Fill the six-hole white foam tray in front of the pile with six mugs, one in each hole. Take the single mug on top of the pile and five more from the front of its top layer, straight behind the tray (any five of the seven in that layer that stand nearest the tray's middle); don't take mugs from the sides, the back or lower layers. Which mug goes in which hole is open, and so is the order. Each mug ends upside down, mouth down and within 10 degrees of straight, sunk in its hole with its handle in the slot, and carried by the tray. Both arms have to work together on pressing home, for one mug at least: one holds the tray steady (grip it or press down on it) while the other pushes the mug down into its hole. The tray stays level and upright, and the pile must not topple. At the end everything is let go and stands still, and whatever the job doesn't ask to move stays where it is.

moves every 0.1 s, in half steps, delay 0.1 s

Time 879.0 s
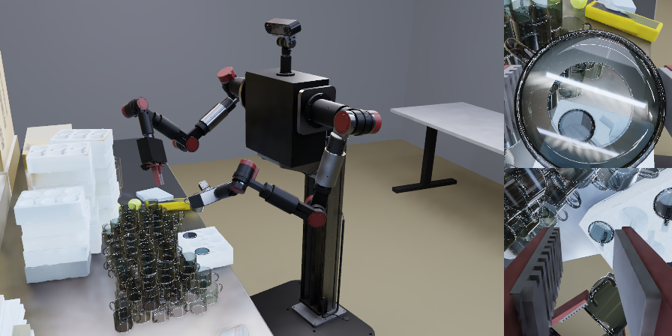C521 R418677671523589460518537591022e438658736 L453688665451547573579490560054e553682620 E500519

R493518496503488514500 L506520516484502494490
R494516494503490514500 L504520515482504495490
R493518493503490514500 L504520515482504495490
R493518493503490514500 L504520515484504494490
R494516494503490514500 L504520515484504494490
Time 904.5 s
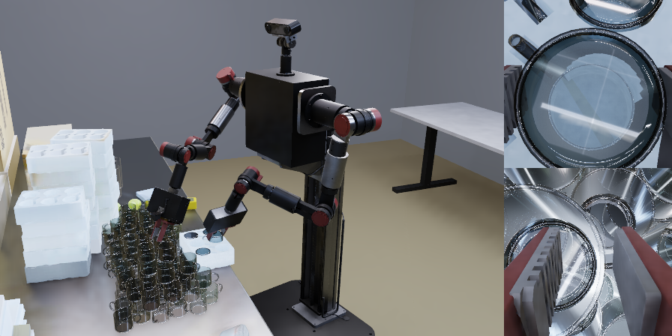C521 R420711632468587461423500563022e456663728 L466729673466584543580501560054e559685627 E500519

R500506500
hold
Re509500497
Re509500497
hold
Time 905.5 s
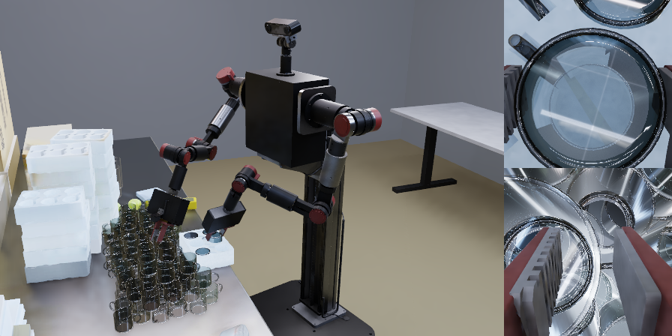C521 R419713632468587462423500564017e457663728 L466730673467585541580502561057e557685630 E500519

R500498500500500500493 L500500500500500500510
hold
hold
hold
R500492500 L501490498
R500484500 L500478500
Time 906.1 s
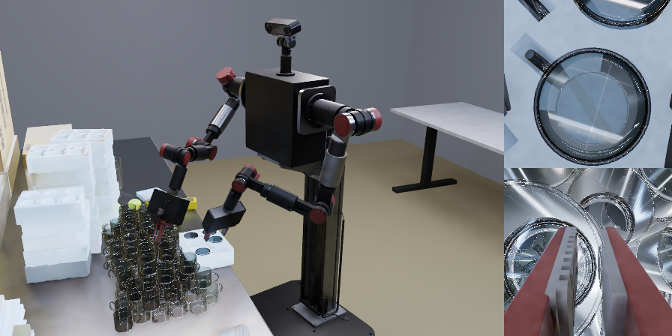C521 R419713632468587462423500564009e457663728 L466729673467585541580502560069e557685630 E500519

R500476500 L500470500
R500470500 L502466501
R500466500 L492456483513496502500
R500464500 L483448467528490505500e506500492
R498458499 L477442458530488506500e502500489
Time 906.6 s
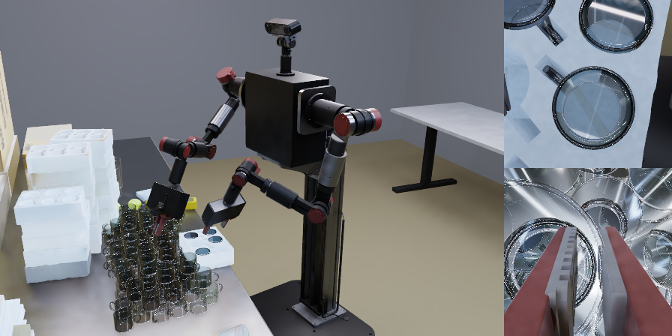C521 R419706633468587462423500564009e456662727 L465719670465581547578498562069e556684630 E500519

R498456499 L477436458531488504500
R502464511486498493500 L480446469533488505500
R505474521471496485500 L483460479532488507500
R502478526468498483500 L485464483530488506500
R503482528468498483500 L486464485531490504500
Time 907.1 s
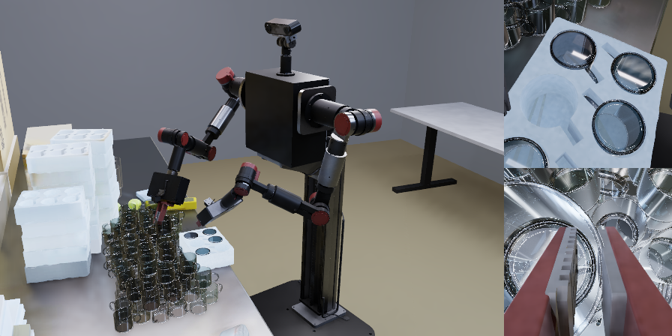C521 R422696634476583449422514560009e456666732 L460706661455563564571482568069e557684627 E500519

R504478527468496483500 L483464486533490505500
R507480529468496483500 L482462483530488506500
R503478528468498483500e528538555 L485462487530488506500
R504478527468498483500 L482462488533488505500
R505478525466498482500 L481462489533488505500
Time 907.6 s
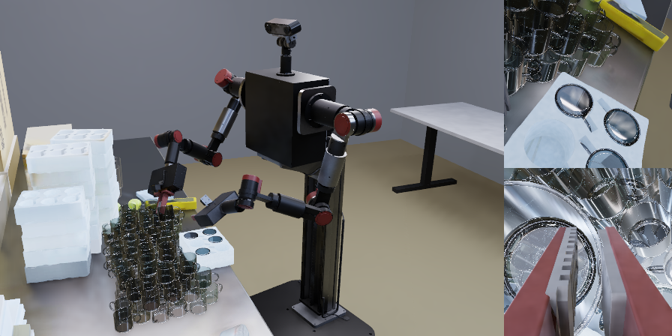C521 R423689640490565425424544548008e461678748 L455696657445540574565465567069e559685628 E500519

R505478528467496480500 L481462489530488506500
R505478528469496482500 L481462492530490506500
R503478528468498483500 L481460492533490505500
R504476527466498482500 L480460494533488505500
R505476528466498482500 L479462495530488506500
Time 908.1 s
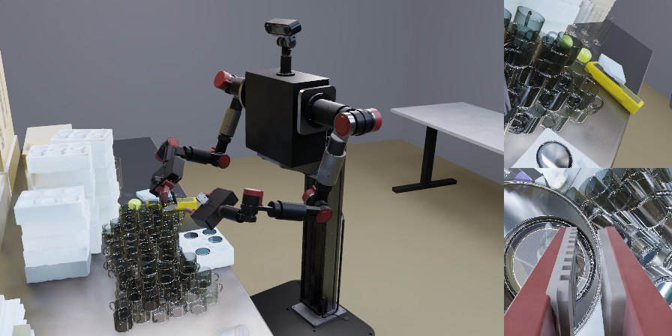C521 R425682647502539408432568527008e468684761 L450685655436514575561449561069e559684633 E500519

R504476527466496482500 L479462495530488506500
R504478527469496482500 L479462495533488505500
R505476528469498482500 L478460497533490505500
R505474528466496482500 L477462499530490506500
R504476527466496482500 L476462500530488506500
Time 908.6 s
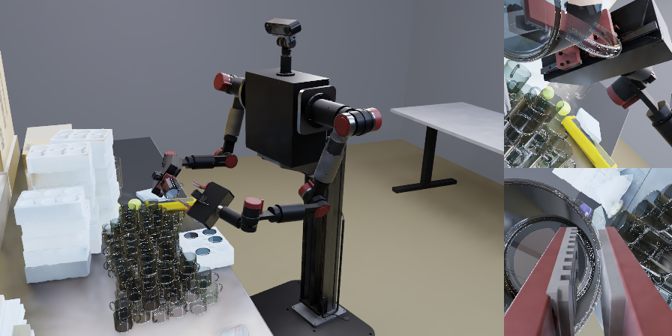C521 R425676655508508401444583502008e476686767 L444675654428488568558435550069e557683640 E500519

R504474527466498482500 L477462502533488505500
R505474528466496482500 L476462503533488505500
R505474528468496483500 L476462503533488505500e499492526
R502484516482498490500 L486478503518494502500e503498509
R501496503 L499496502
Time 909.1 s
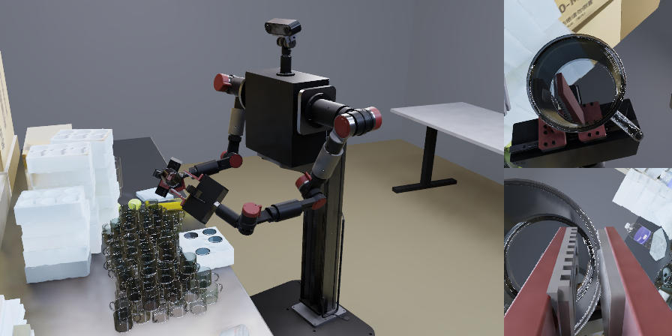C521 R426670662510477403457587475008e481686766 L438665654422467554556426536069e556680649 E500519

hold
hold
hold
R502494497 L495496504
R507490493 L490492508
R510490492 L489490509
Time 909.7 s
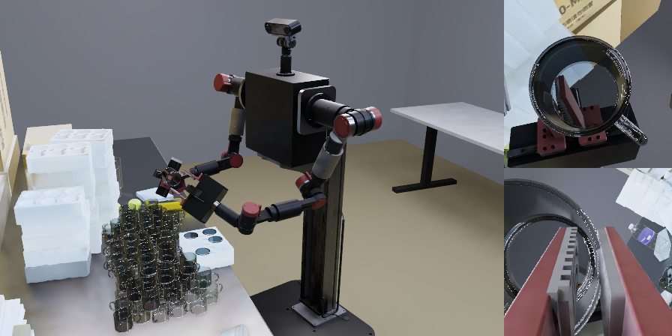C521 R427669662510476403458587474008e482686766 L437665655422467554556425536069e556680649 E500519

R510490492 L489490509499502502500e501506481
R507490493 L489490509e501508477
R507490493 L490492508
R505494496 L495494504
hold
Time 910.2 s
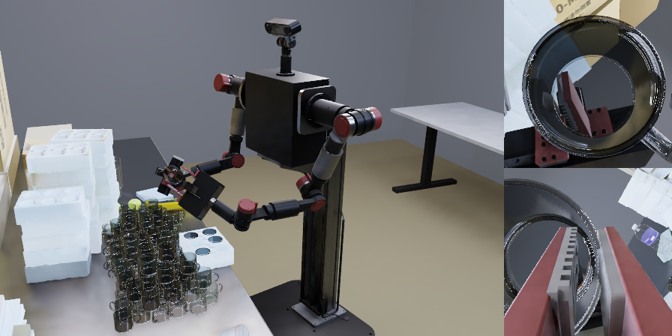C521 R429667660510476403457587474008e483685764 L435663657423467554557426536069e555681647 E500519

hold
hold
L500500500500502500474
L500500500500502500474
L500500500500500500484
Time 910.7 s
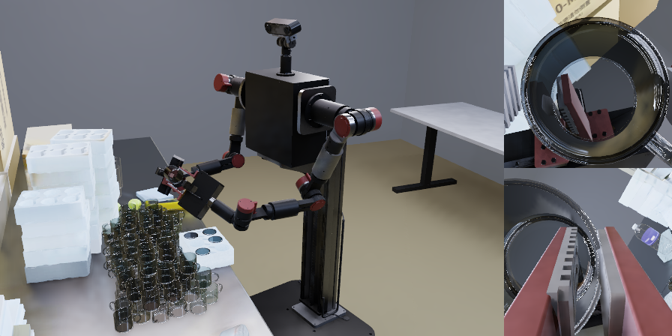C521 R429667660510476403457587474008e484685764 L434662657423467555557426535057e555680647 E500519

L500500500500500500490
L500500500500500500491
L500500500500500500491
hold
hold
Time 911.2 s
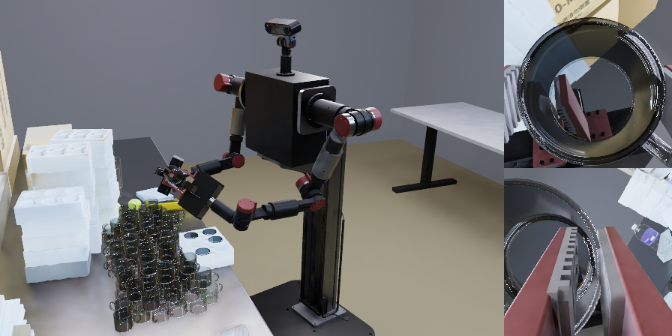C521 R429667660510476403457587474008e484685764 L434662657423467555557426535054e555680647 E500519

hold
hold
R500500500500500500515
R500500500500500500515
R500500500500500500508
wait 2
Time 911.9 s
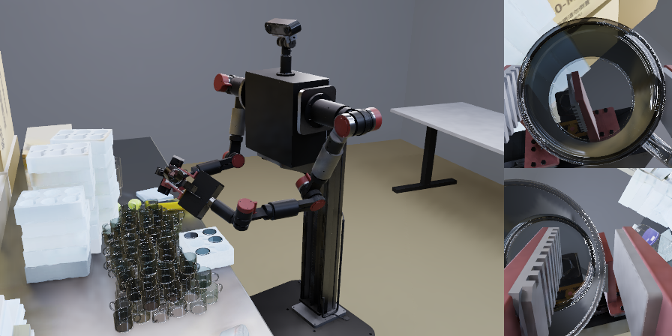C521 R429667660510476403458587474022e483685765 L434662657423467555557426535054e555681647 E500519

hold
R493500510 L507498490
R488500518 L512498482
R485502519508500506500 L513512487489504498490
R482506517515500510500 L511522498479510495490
R480510515518500512500 L508524498476510496490
R481510514518500512500 L508524498476510496490
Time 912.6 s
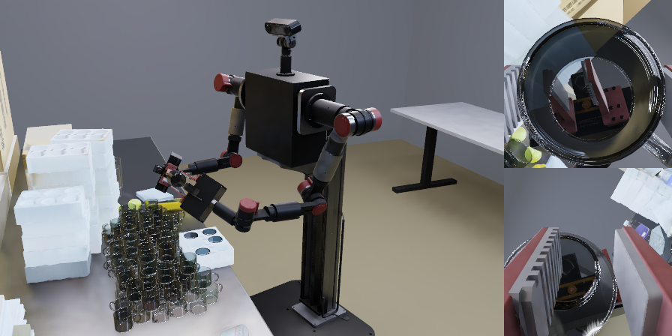C521 R426667663511483402455587480022e480686768 L437666655425474561557428540054e556682641 E500519

R482510512518500512500 L510526500476510496490
R482512512518498512500 L509526501475510495490
R482512512517498514500 L509526501476510493490
R482514512517500514500 L509524501476510496490
R482514512518500512500 L508524503476510496490
